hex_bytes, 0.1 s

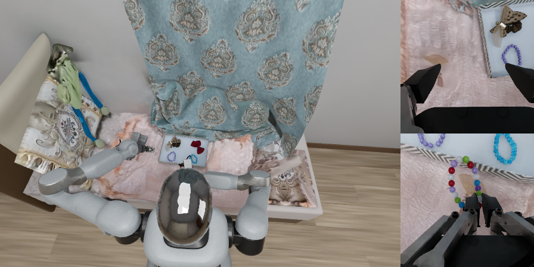R -52 1320 549, -8 88 47, 99 1 16, 9. L -312 1224 672, 13 86 50, 97 0 -25, 94. Camera 1390, 2 84 54, 100 -3 0

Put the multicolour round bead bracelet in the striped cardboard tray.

818800807800800800FFF800800800800800800097
